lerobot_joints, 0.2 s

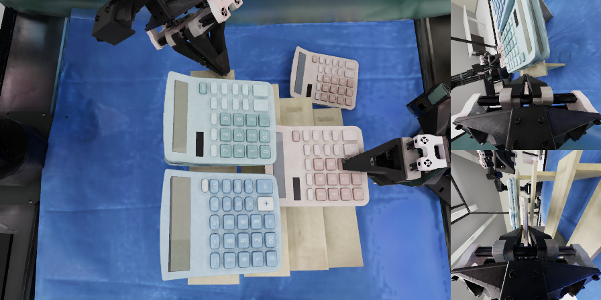R joints 22 -23 80 27 -58 76, -47 -168 200, -1 100 0, 1 0 -100, 12. L joints 33 6 5 -52 76 159, 93 30 253, -57 -50 -65, 17 71 -69, 0. Camera -142 5 680, 24 4 -97, 1 -100 -4
{"right_j1.pos": 22.2, "right_j2.pos": -23.1, "right_j3.pos": 79.9, "right_j4.pos": 27.1, "right_j5.pos": -57.8, "right_j6.pos": 76.0, "right_grip.pos": 17, "left_j1.pos": 33.2, "left_j2.pos": 5.8, "left_j3.pos": 4.7, "left_j4.pos": -51.7, "left_j5.pos": 76.4, "left_j6.pos": 158.5, "left_grip.pos": 0}

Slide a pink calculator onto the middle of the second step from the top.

{"right_j1.pos": 24.5, "right_j2.pos": -18.5, "right_j3.pos": 78.9, "right_j4.pos": 28.0, "right_j5.pos": -62.0, "right_j6.pos": 76.9, "right_grip.pos": 0, "left_j1.pos": 33.0, "left_j2.pos": 5.6, "left_j3.pos": 6.6, "left_j4.pos": -52.3, "left_j5.pos": 75.7, "left_j6.pos": 159.6, "left_grip.pos": 0}
